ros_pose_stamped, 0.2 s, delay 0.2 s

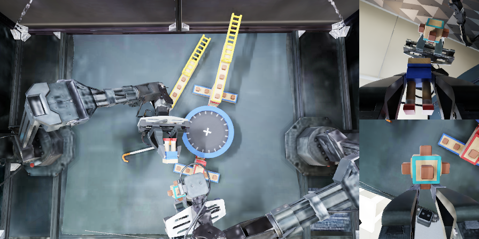R -146 -5 194, 21 37 -90, 23 -92 -33, 12. L -22 23 212, -89 -19 40, 0 -91 -42, 30. Camera 0 -7 853, 11 1 -99, 0 -100 -1
right_pose: {position: {x: -0.1459, y: -0.0048, z: 0.1941}, orientation: {x: -0.971, y: -0.097, z: -0.127, w: 0.180}}
right_gripper: {position: 0.0124}
left_pose: {position: {x: -0.0215, y: 0.0235, z: 0.2119}, orientation: {x: -0.513, y: -0.184, z: 0.830, w: 0.114}}
left_gripper: {position: 0.0299}

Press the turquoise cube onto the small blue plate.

right_pose: {position: {x: -0.1246, y: 0.0165, z: 0.2148}, orientation: {x: -0.971, y: -0.015, z: -0.131, w: 0.201}}
right_gripper: {position: 0.0000}
left_pose: {position: {x: -0.0205, y: 0.0238, z: 0.2159}, orientation: {x: -0.508, y: -0.185, z: 0.834, w: 0.115}}
left_gripper: {position: 0.0000}
